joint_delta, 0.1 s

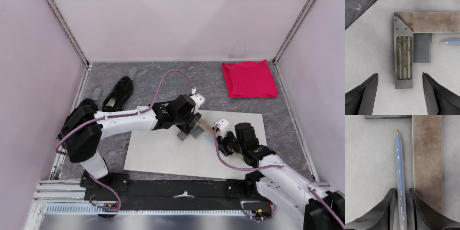R joints 23 48 12 -9 -17 -18, 183 -184 29, 49 53 -69, 75 -67 2, 19. L joints -55 97 65 -17 -10 -11, 252 -32 103, 49 -43 -75, -66 -75 0, 60. Camera -139 -13 851, 49 5 -87, 6 -100 -3

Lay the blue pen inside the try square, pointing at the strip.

R500478528456485504505 L500500500500500500501
